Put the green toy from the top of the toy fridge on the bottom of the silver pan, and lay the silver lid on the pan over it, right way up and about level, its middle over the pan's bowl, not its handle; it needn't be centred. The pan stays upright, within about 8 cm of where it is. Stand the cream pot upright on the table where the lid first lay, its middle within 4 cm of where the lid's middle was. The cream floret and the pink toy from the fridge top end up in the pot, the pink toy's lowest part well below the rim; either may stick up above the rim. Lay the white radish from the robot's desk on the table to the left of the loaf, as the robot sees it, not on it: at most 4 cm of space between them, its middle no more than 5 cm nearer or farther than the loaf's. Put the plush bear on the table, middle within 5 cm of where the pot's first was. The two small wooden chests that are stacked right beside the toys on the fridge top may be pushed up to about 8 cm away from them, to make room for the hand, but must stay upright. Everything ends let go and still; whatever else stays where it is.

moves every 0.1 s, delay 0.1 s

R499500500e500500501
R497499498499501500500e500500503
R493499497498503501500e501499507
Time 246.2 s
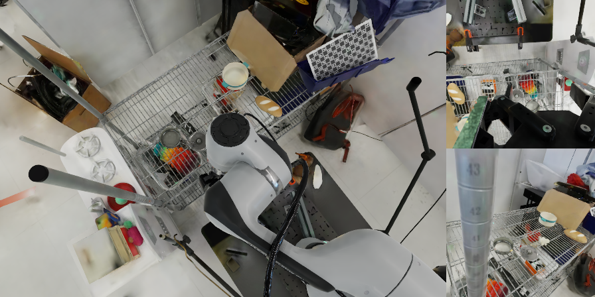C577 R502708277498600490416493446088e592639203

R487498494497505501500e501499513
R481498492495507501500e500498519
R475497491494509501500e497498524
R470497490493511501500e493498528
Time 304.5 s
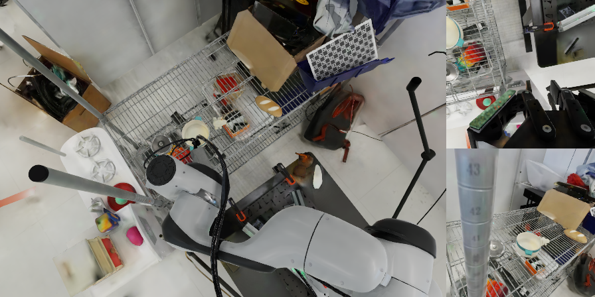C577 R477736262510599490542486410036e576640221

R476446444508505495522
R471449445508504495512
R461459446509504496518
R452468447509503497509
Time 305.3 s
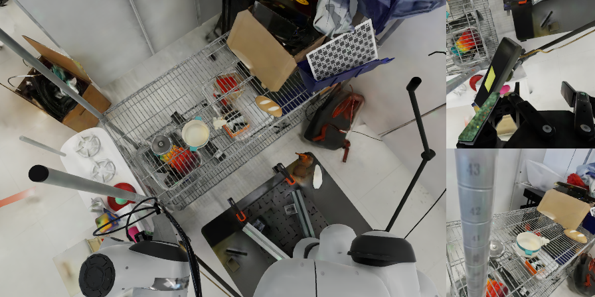C577 R457714221510599497543493410067e569641214

R422544466504502503505e428529470
R427558471503503504505e434531470
R442573482503503504513
R454581492503502504508
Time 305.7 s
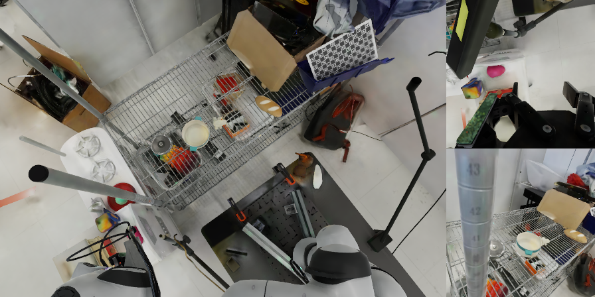C577 R438727208506600497544494410072e553646208

R467587500503502504514
R476590505502501505507
R483589507501502505507
R488587506501503504500
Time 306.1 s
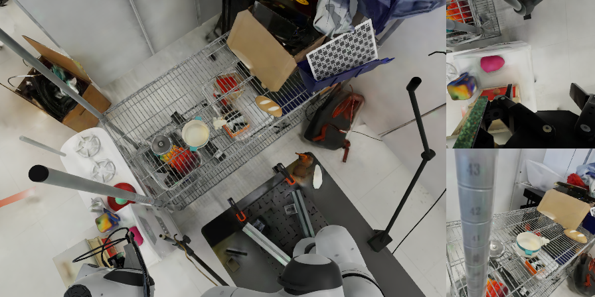C577 R429753205502600497543497410088e543652204

R490586505502503504500
R491586504502503504500
R487579511503502504500
R483571520503501504500
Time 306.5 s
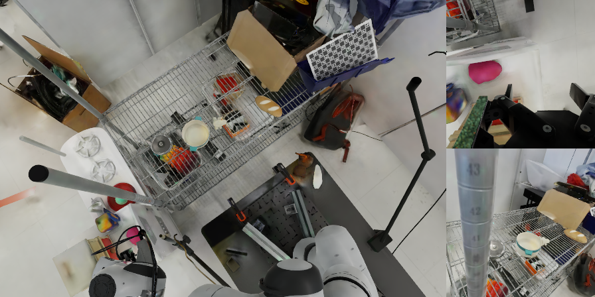C577 R428778206498600498541499409088e536658201

R475548535505498504500
R470528546506495503500
R465512551506494503500
R461504553507493503500
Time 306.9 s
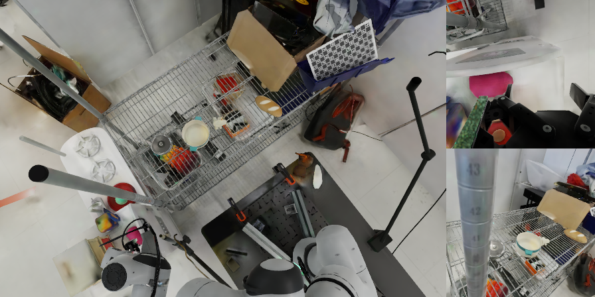C577 R425792214495600501543503410088e529665201

R464503548507493502500
R468506543508493501500
R477508529507495500500
R483508518506497499500
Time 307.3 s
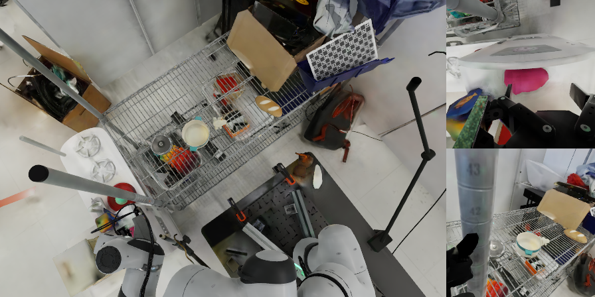C577 R418791227491600504548508412088e525668204

R488508511505498499500
R490506509504499499500
R492506509504499499500
R492505509504499499500
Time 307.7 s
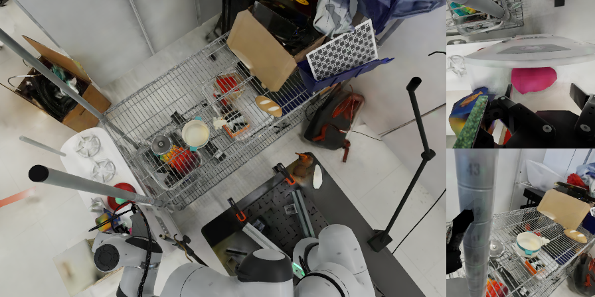C577 R416792228491599505549509413088e524670205

R493505508503499499500
R495504505
R498502503
hold
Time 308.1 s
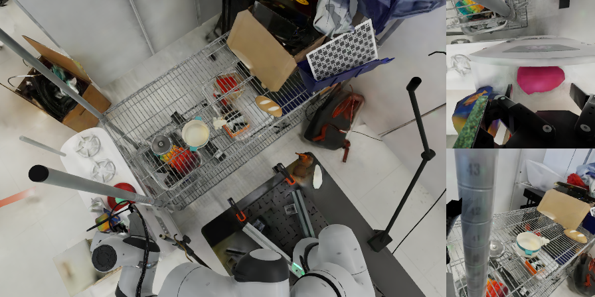C577 R414793230491599508550512414088e522672205

hold
R502498499
R502499499
R502499499
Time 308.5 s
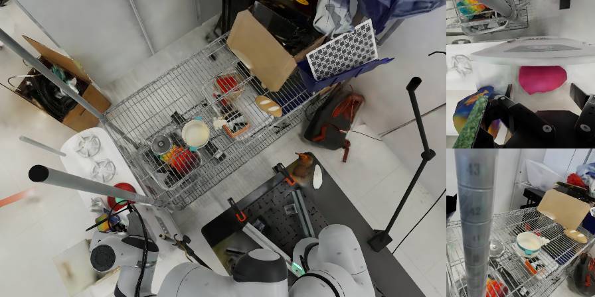C577 R414793231491599508550512414088e522672205

R502499499
R502499499
R502499499
R502499499
R502499499
R504504500501500499500
R505508501502499498500
R505511501502499498500
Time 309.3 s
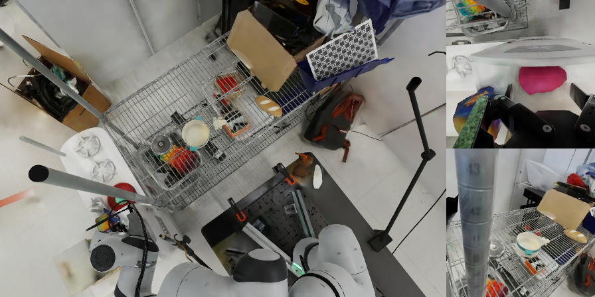C577 R414794231492599509550512414088e522673205

R505513501503499498500
R504514501503499498500
R503514501503498498500
R501513501
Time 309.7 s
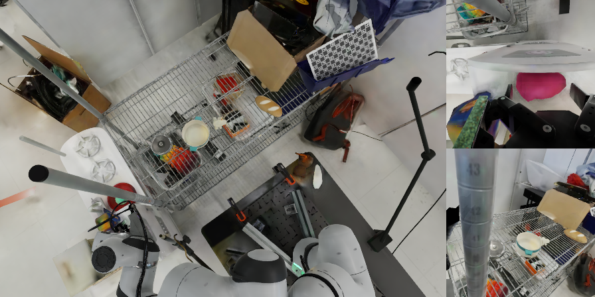C577 R416796231494599510551512415088e521673204

R500513501501499499500
R498510502
R497507501
R496505501
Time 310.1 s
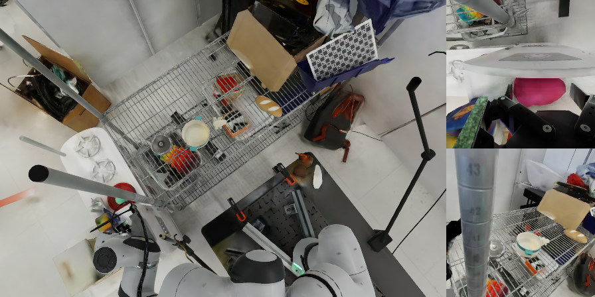C577 R417799231496599511552512415088e521674204

R495504501
R495504501500500501460
R495504501500500501460
R495504501500500501460
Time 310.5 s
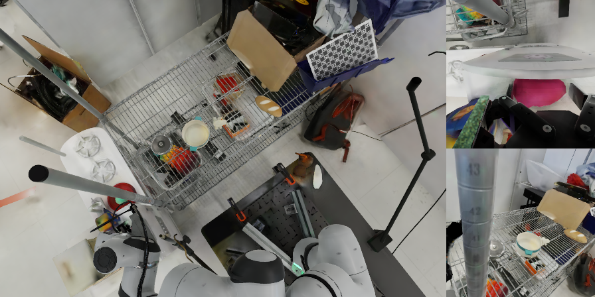C577 R417799231496599511552512415081e521674204

R496504501500500501460
R497504501500500500460
R497504501500500500460
R498504500
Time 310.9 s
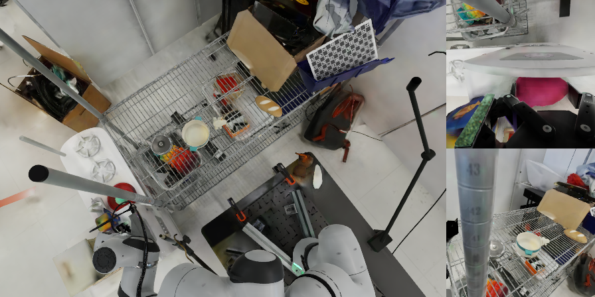C577 R416799231495599511552512415077e520675204

R499504500
R500504500
R501504500
R501504500
R501504500
R501504499
R501504499
R501504499
R501504500
R501504500
R501504499
R501504499
R501504499
R501504500
R501504500
R501504499
R499491497498501502490
R497479495497502503490
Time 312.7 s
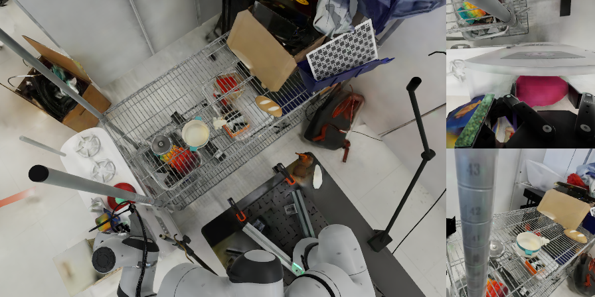C577 R416799231495599511551512415077e520675204

R509478472494505503490
R522478449491508502490
R535474429489510500490
R545470418489511498490
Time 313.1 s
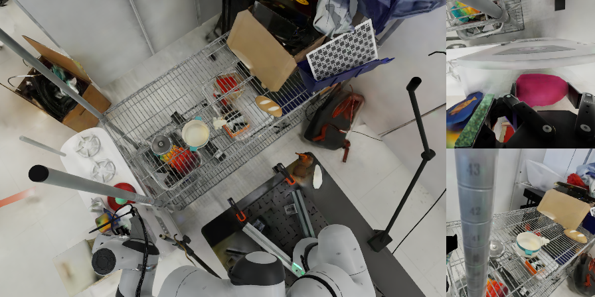C577 R416797225494600507546509412077e522673202

R539445437491507497490
R533422460494502496490
R526403483496500496490
R523394499498498495490
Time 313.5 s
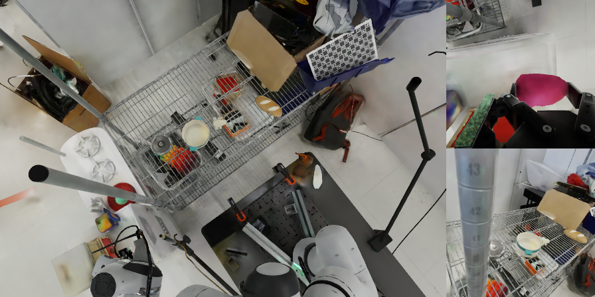C577 R422786206497600500541502409077e529665199

R523394504503502496490
R522397504507506496490
R522401503511510497490
R522404502514513497490
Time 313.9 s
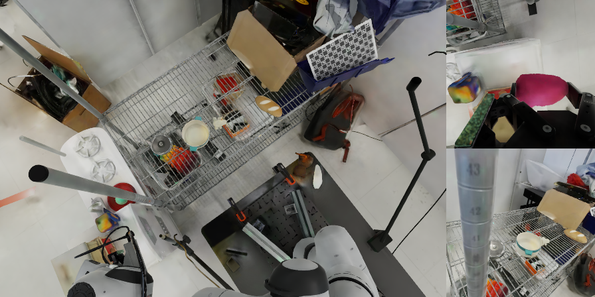C577 R425756207500600502539502408077e540655201

R527408511516515498490
R531411521518517498490
R540423538513512498490
R547433551508508498490
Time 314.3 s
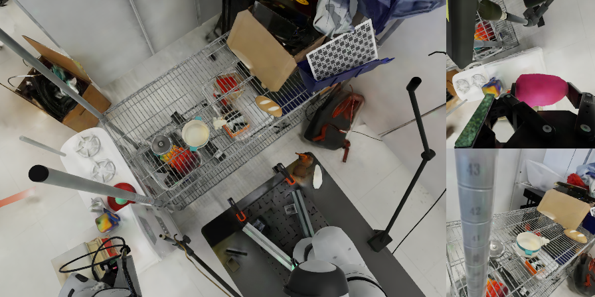C577 R430730210503598517526516405077e547650202

R555449564504504498490
R561461571502502498490
R566479573501500497490
R568493572500498497490
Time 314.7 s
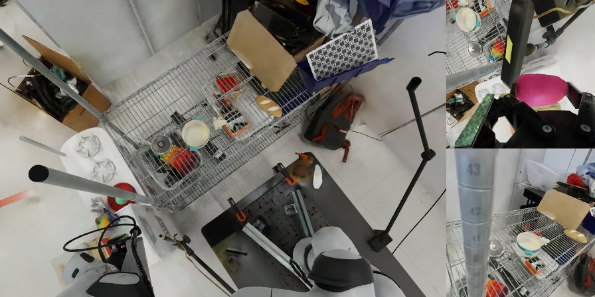C577 R441714228506597523520522404077e556645208

R565514568500497497490
R560531564499496498490
R551549558499496499490
R545560553500495499490
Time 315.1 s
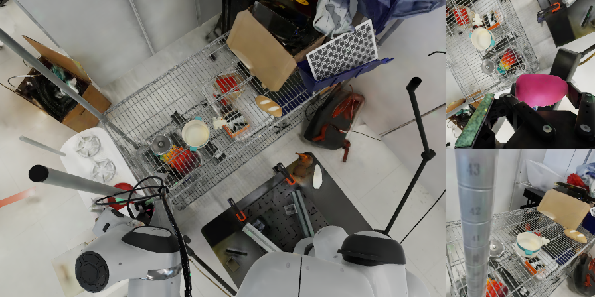C577 R456717251510597524518522404077e567641215

R541565549500495499490
R539566547500495500490
R537565546500495500490
R536565547500495500490
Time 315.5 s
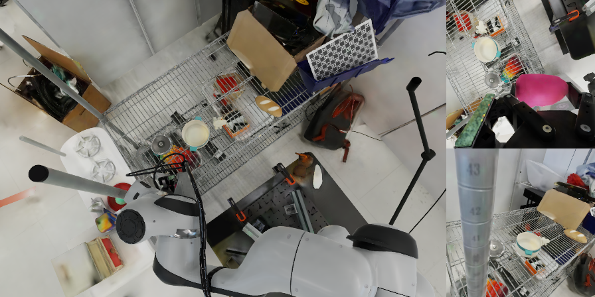C577 R467737269512596525519522404077e570641219

R532565549500495499490
R529566551500496499490
R522565554499495499490
R516566555498495500490
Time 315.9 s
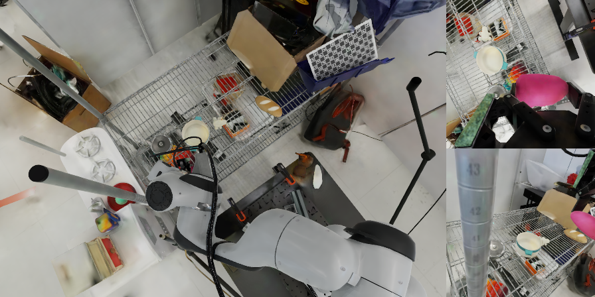C577 R476755286512596526520523405077e565642221

R507564558494494501490e435528496
R501563561492494503490e430536506
R492559567491493503490
R485557571492492503490
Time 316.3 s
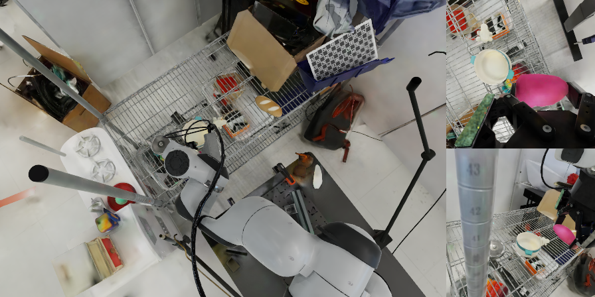C577 R480774303508598519522517404077e549649222

R481557571491492503490
R478556571490493504490
R478551564490493505490
R478546558489494504490
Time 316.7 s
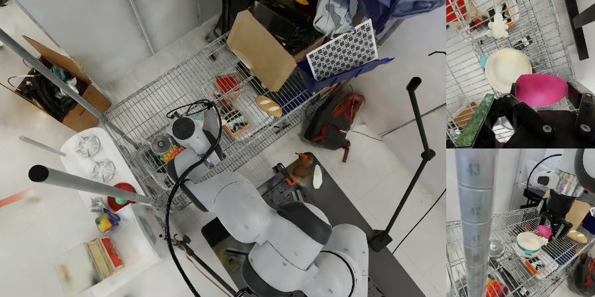C577 R477791325504599512526510404077e533664234

R479534544490494504490
R480524534492495504490
R483511519494496503490
R486502508496497503490
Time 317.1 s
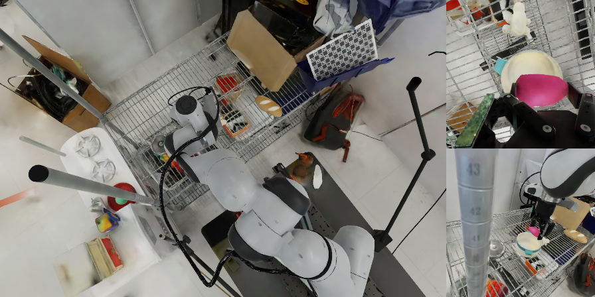C577 R474803340502600504530504405077e528679248

R489495500497498502490
R492492497497498502490
R494492496497499502490
R497492496498499502490
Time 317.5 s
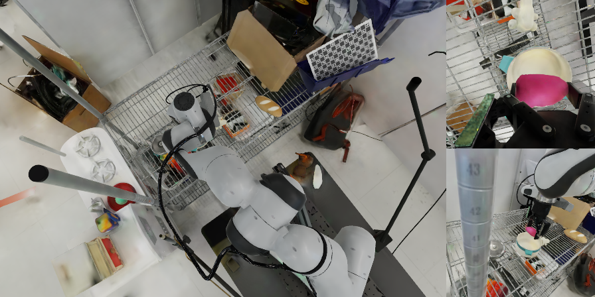C577 R472805342501600503531503405077e527682251

R498493497498499502490
R500494497
R501495497
R501495497
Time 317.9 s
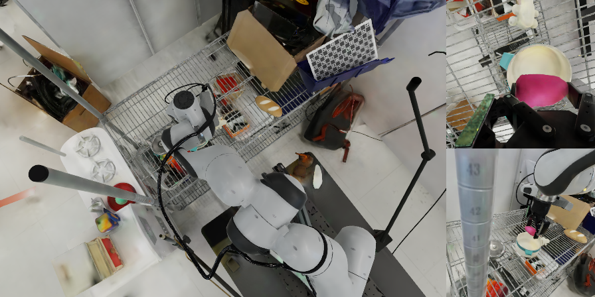C577 R471804342500600502532502405077e527682251

R501496497
R501498497
R502500497
R503502497
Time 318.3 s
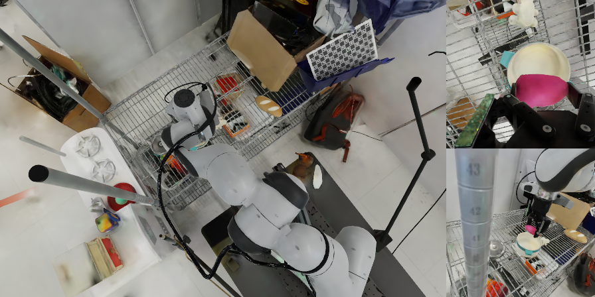C577 R470802342499600501532502405077e528681252

R503502498
hold
hold
hold
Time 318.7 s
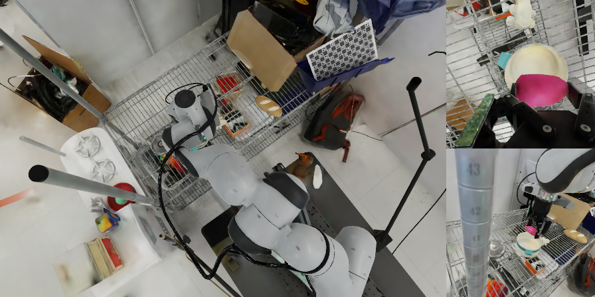C577 R471803341500600501532501405077e528681252

hold
hold
hold
hold
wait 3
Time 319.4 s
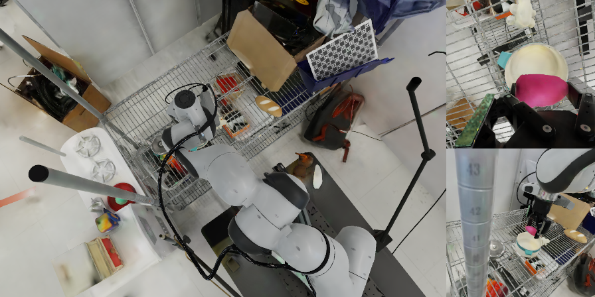C577 R471803341499600501532501405077e528681251

hold
R500515501
R500529501499500499490
R499535501
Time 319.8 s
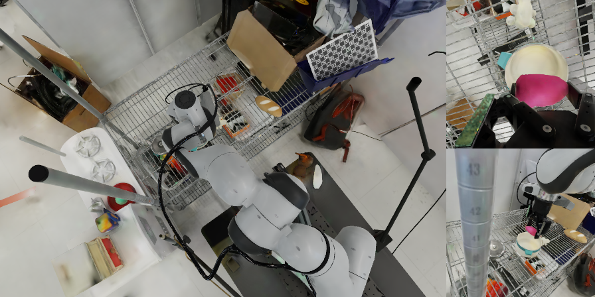C577 R471804340499600501532501405077e528681251

R497540503
R496538506
R495531508
R493526509
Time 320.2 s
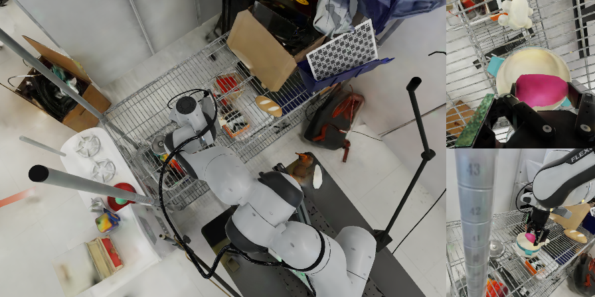C577 R473813339501600501532500405077e526685252

R493522509
R492520508
R492519508
R493518507
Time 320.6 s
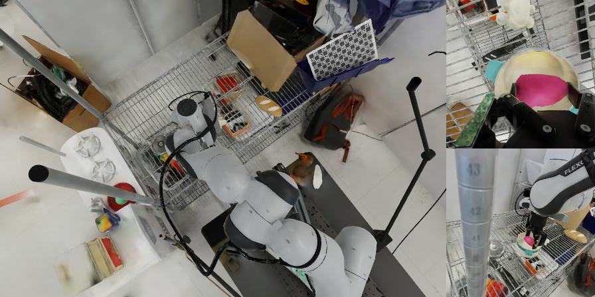C577 R473817339501600501532500405077e525688254

R493515507
R494515507
R493515507
R493515507
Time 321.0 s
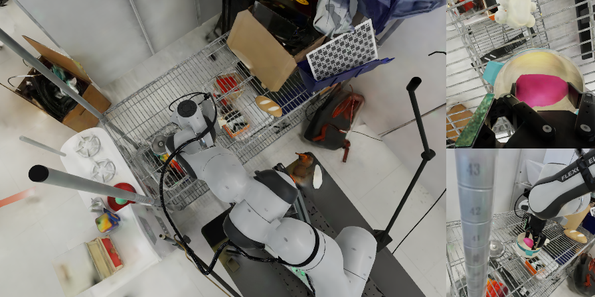C577 R473820339501600501532500405077e525690254

R493513507
R494511507
R494509507500500501514
R494508507500500501506
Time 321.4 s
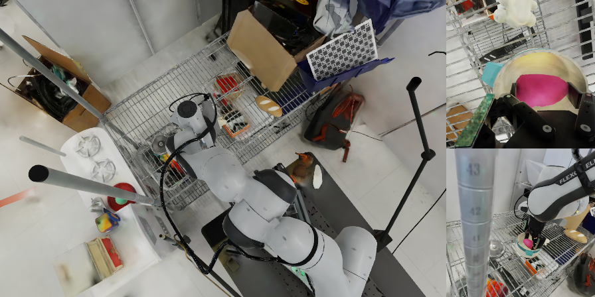C577 R473822339501600501532500405077e524691255

R494508507499500501506
R494508506
R495508505
R497506503
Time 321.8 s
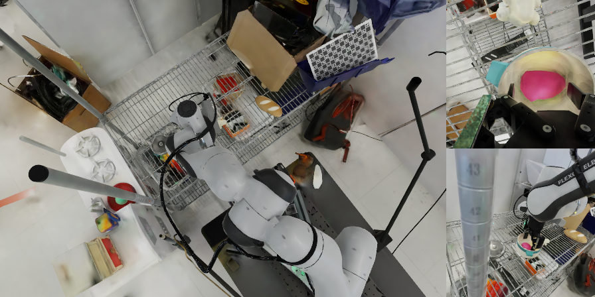C577 R472822340501600501532501405082e524693255

R498503501
hold
R499498498
R500497498
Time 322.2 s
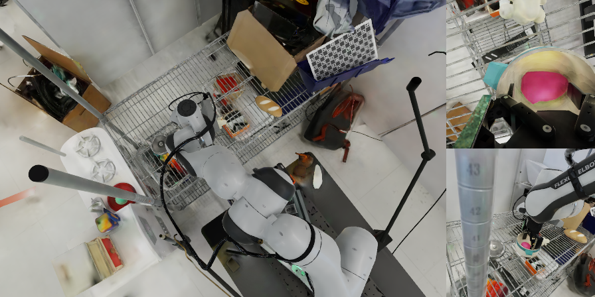C577 R471824341500600501532500405082e524695256

R501498498
R502499499
R502499499
R502499499
R502499499
R502499499
R501499499
R501499499
R501499499
R501499499
R501499499
R501499499
R501499499
R501499499
R501499499
R501488499
R501477499
R501464499501500500493
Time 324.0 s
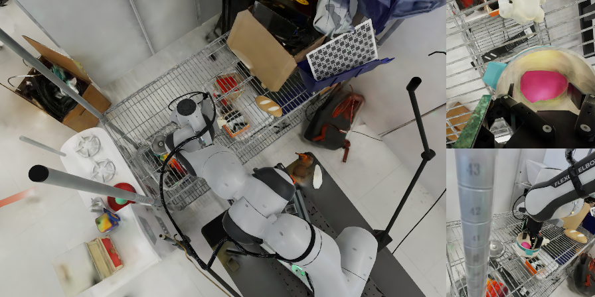C577 R471823341500600500532500405082e525694256

R502455499501500500493
R516452506501503499494
R531453513500507498500
R552471525500512498500
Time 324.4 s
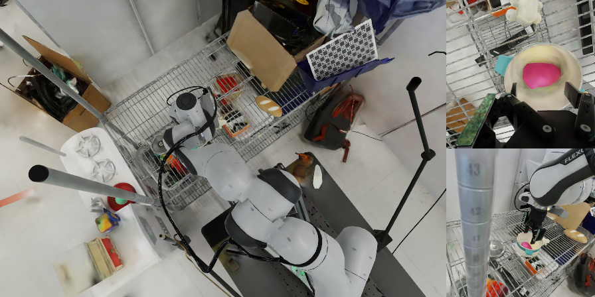C577 R471811343498600500530500405075e527687255

R566489534500516498500
R564510533500518498500
R556523530500519499500
R537528522501516499500
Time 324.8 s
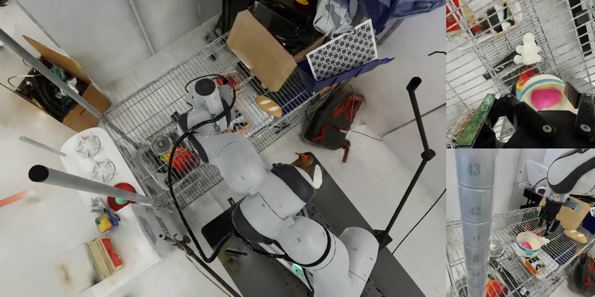C577 R490807352500600499517499401075e532682258

R521530518503513499500
R506524513504508499500
R498517510504505499500
R495510509504503499500
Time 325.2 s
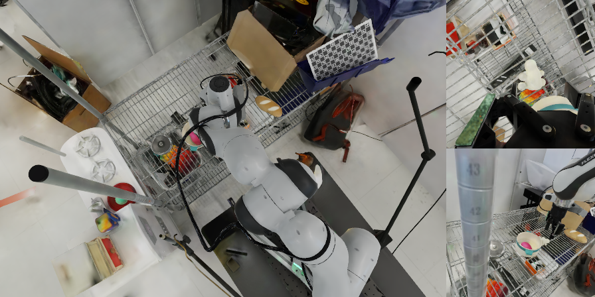C577 R499813355500600497506497400075e533684261

R493506509504503500500
R493505509504503500500
R494505509503503500500
R495506507502502499500
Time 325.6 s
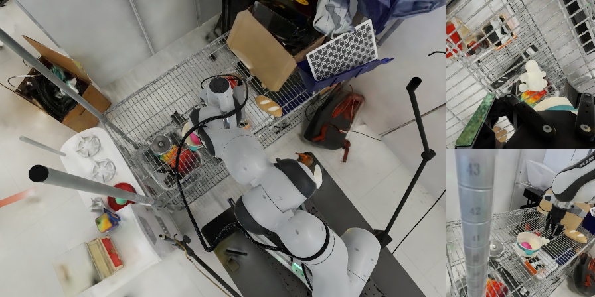C577 R498813355500600498505498400075e533685261

R496505506
R498504505
R499502504
R501500502
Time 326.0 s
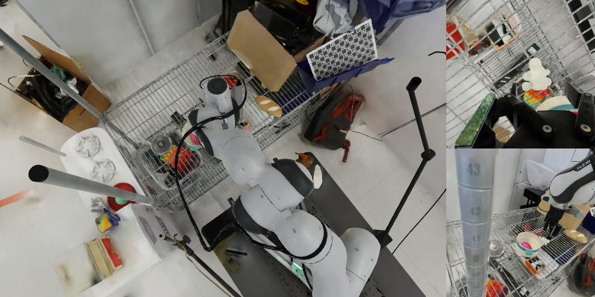C577 R497815356500600500503500400075e532687262

R501499501
R502498501
R503498500
R503498500
R503499499
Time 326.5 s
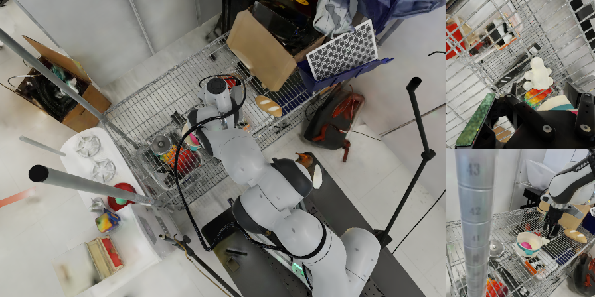C577 R497815357500600500503500400075e532688262

R502499499
R501499498
R501499498
R501499498
R501510498
R500519497
R500526497
R498527498
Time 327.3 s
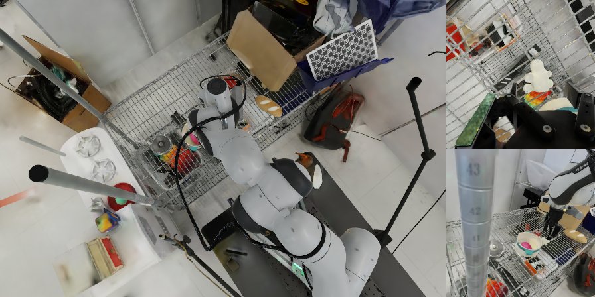C577 R498817357501600500503500400075e532689262

R495525501
R493521504
R492516505501500503500
R492514505501500503500
